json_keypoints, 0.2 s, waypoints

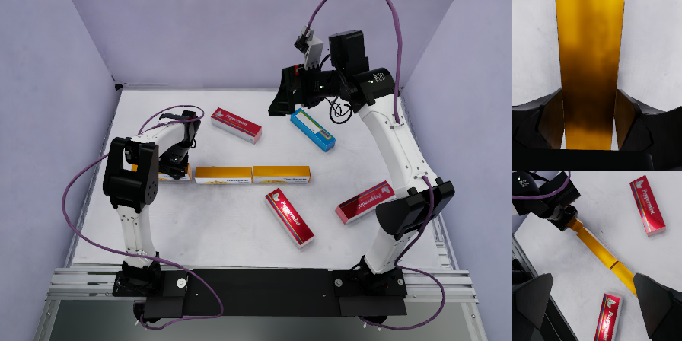R 377 -62 364, 43 76 -49, 66 -63 -41, 91. L 357 282 47, 0 50 -86, 100 0 0, 42. Camera -160 6 960, 49 1 -87, 0 -100 -1
{"right": {"points": [326.3, -153.3, 423.7, 340.7, -27.0, 386.9, 414.0, -97.7, 341.7]}, "left": {"points": [357.5, 222.0, 150.7, 388.2, 282.5, 46.9, 326.2, 282.3, 47.0]}}

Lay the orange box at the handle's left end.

{"right": {"points": [326.8, -153.4, 422.9, 341.0, -27.2, 386.0, 414.2, -97.8, 340.6]}, "left": {"points": [356.7, 216.8, 146.7, 384.2, 276.9, 42.9, 329.0, 276.7, 42.8]}}
